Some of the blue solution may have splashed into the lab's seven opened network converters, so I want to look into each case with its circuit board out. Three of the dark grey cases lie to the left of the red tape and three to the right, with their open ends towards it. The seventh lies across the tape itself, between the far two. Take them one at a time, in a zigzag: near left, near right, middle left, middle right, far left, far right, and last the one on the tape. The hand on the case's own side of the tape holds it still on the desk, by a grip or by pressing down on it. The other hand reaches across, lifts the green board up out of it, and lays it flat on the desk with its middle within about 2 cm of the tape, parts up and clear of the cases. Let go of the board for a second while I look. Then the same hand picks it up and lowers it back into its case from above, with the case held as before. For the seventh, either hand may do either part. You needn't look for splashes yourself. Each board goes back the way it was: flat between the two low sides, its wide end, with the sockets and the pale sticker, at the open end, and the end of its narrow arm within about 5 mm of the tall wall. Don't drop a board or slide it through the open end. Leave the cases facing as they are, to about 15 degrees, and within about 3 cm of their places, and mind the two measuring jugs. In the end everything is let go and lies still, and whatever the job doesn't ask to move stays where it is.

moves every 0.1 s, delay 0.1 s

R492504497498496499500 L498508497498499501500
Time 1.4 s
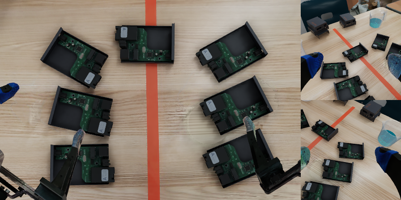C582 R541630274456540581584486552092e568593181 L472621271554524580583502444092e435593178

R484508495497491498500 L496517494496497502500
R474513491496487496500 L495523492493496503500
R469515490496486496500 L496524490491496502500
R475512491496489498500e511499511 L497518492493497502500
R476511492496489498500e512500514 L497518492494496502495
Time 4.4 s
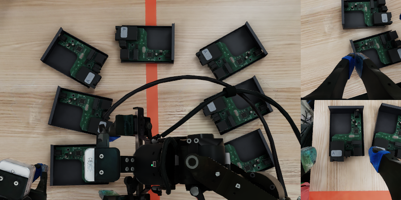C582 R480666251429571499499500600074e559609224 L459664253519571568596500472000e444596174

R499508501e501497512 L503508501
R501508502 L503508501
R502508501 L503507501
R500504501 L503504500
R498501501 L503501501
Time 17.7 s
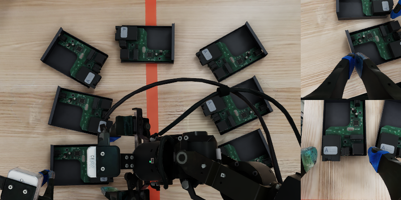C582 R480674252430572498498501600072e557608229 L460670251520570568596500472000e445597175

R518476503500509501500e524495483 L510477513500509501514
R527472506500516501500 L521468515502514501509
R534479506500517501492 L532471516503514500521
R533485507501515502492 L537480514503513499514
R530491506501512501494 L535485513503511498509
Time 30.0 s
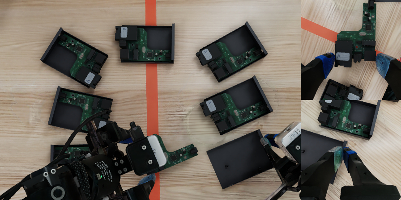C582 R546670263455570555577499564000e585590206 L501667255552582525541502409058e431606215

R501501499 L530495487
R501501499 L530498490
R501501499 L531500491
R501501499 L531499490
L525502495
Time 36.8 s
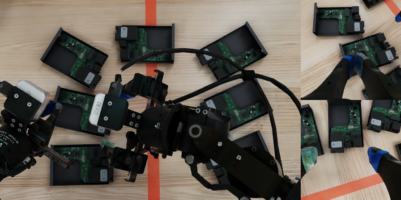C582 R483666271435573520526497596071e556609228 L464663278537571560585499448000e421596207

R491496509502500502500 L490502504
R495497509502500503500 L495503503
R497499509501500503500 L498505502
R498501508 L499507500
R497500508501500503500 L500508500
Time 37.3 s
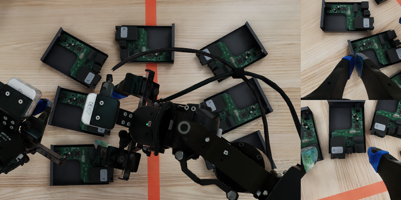C582 R481668271434573518525498597071e553610230 L460665279535571561586500450000e421597208

R497500507 L501508499
R498498509 L500505499
R498495508 L500502499
R497493508
R497493508
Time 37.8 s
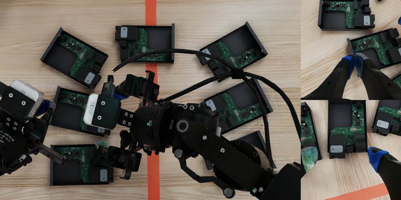C582 R481671271434573517524499597071e552610230 L461667279535571561587500450000e422598208

R497492508
R497492508
R498495507
R499497504
R499497502
R500499501
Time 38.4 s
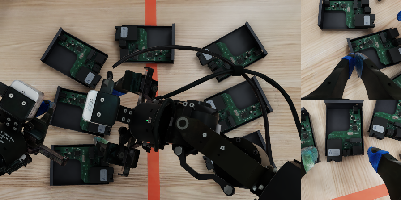C582 R480669272432571519524498597071e552610231 L461667279535571561586500450000e422598208

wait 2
R500503500499499500500 L499503497
R500506500 L498506495
R500507500 L497507494
R500506499499499500500 L498507493498500500500
R499507498 L499506493
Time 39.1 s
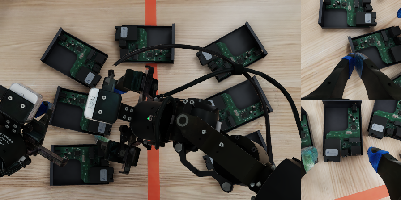C582 R480671273432571518524499597071e551609232 L460668278535571561586500450000e423598208

R500508499 L499506494
R499509498499498500500 L499507493
R500507499e499497507 L499506494
R500504500 L500503496
L500503496
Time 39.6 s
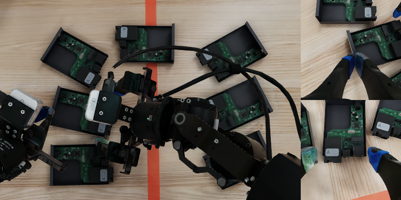C582 R479673272431570515521500598071e550609233 L459670277535570561587500450000e423598207

L500503496
L500502496
L500502496
L500502496
L500502497
L499502497
L499502497
L499502498
R501500500500500500470 L500502498
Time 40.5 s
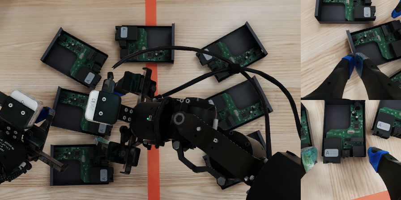C582 R479674272431571515521500598071e550609234 L460670276536570562587500450000e423598207

R500500500500500500470 L499502498
R500500500500500500481 L499502498
R500500499500500500483 L499502498
R504496499500500500483 L500502498
R507493498499501500483 L500502498
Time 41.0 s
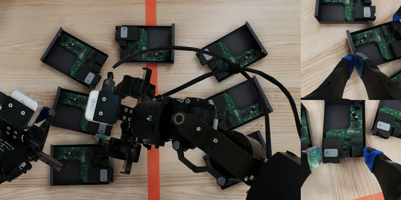C582 R480674272431571515521500598059e551609234 L460670276536570561587500450000e423598207

R508487498 L499502498
R506481498 L499502498
R517482495 L499502499
R528485493 L499502498
R525493492e526490496 L499502498
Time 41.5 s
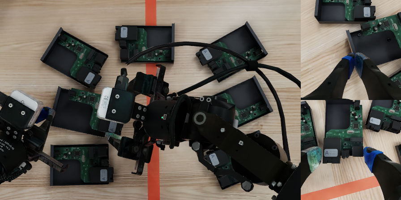C582 R486667272432571516523500597059e558607232 L460670276536570561587500450000e423598207

R524496493e523489497 L499501499
R526498491501498501490 L499502498
R526500494 L500502498
R521505494 L500502498
R514505494 L499502499
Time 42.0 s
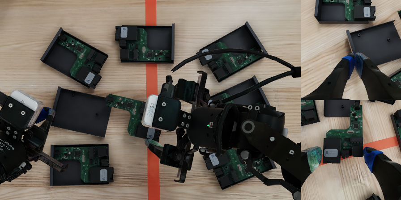C582 R500667269432572516523499597059e569602229 L460670276536570561587500450000e423598207

R516508494 L499502499
R517510494 L499502498
R512508495 L499502498
R507505496 L499502498
R504506497 L499502499
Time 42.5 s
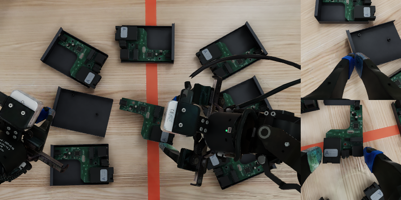C582 R506669268431570517523499597059e572601228 L460670276536570561587500450000e423598207

R502507497 L499502499
R502509497 L499502498
R499508498 L499502498
R500508498 L499502499
R500505498 L499502499
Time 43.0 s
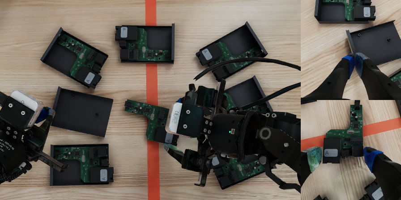C582 R508673268431571517523499597059e571602228 L460670276536570561587500450000e423598207

R499502498500499500515 L499501499
R498500498500499500515 L499501499
R498500498500499500512 L499502499
R498500498 L500502498
R498500498 L499502498
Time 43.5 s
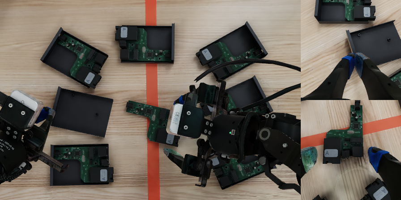C582 R508674268432571517523499597072e571602228 L460670276536570561587500450000e423598207

L499502499
L499502499
L499502499
L499502498
L499501499
L499502499
L499502499
L499502499
L499502499
L499501499
L499501499
L499502498
R500500500500500500469 L500502499
R500500500500500500469 L500502499
R500500500500500500481 L499502498
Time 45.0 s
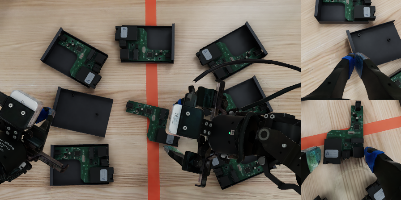C582 R508674268432571516522499598060e570602228 L460670276536570561586500450000e423598207

R500500501500500500484 L499502499
R499493501500501500484 L499502499
R498486501500501500484 L499502498
R485477505502501501490 L499502499
R473473509 L499502499
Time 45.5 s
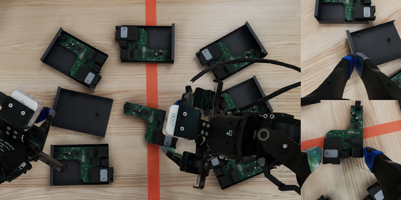C582 R507671267433572516522499598059e571602228 L460670276536570561586500450000e423598207

R462480509 L499502499
R460489509502501501490 L499502498
R467496510 L499502498
R481498507 L499502499
R487503506 L499502499
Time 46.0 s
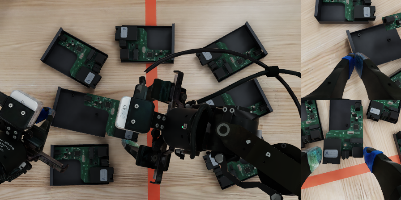C582 R490665270431571517522497597059e564605230 L460670276536570561586500450000e423598207

R488507506 L499502498
R484505506501501500490 L499502498
R488504506 L499502499
R492504506 L499501499
R496502504 L499502499
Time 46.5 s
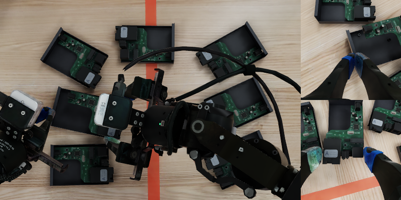C582 R484667271432571518523497597059e558607232 L460670276536570561586500450000e423598207

R498503503 L499502498
R499505503 L499502498
R497507503500500500490 L499502499
R497506504500499501490 L499502498
R498506503 L499501499
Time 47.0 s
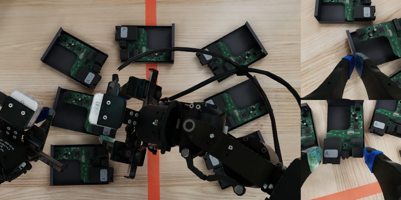C582 R481669272432571518523497597059e555608233 L460670276536570561586500450000e423598207

R500504502 L499502499
R500502501 L500502498
L499502498
L499502499
L499502499
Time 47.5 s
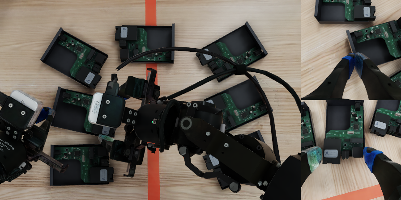C582 R481671272431571517522498597059e554608234 L460670276536570561586500450000e423598207

L499501499
L499501499
L499502499
L500502499
L499502498
R498502500 L499501499
R497503500500499499490 L499502499
R497505500 L500502499
R498505501499499500490 L499502498
R498506500 L499501499
R497507500 L499502499
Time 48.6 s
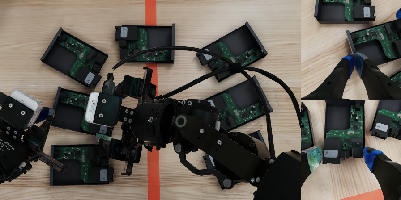C582 R480672272431571516521498598059e552608235 L460670276536570561586500450000e423598207

R497505500 L499502499
R499503500 L499502499
L499502499
L499502498
R502501499 L499502498
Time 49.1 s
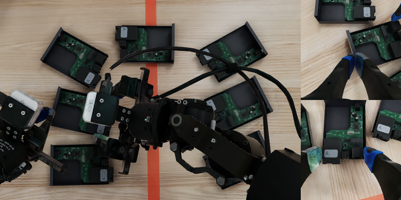C582 R479674272431571516521498598059e550608235 L460670276536570561586500450000e423598207

R502501499 L499502499
L499502498
L499502498
L499502499
R501500500499500500515 L499502499
R501500500499500499515 L499502499
R500500500500500500512 L499502499
L499502499
R503492500 L500494505
